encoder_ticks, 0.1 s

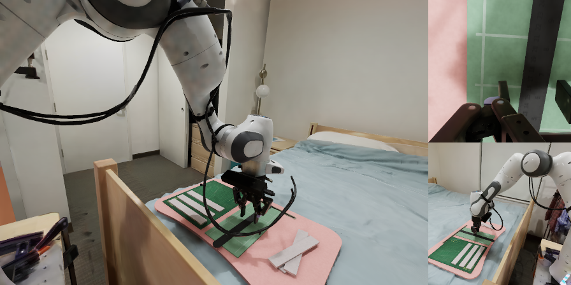R joints -11 40 3 -106 -6 147 -12, 633 -90 55, 1 -2 -100, -17 99 -2, 47. Camera 156 -421 458, 64 72 -26, 76 -65 7
1920,2503,2087,839,1979,3716,1907,47

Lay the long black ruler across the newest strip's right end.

1924,2531,2087,859,1999,3714,1946,47
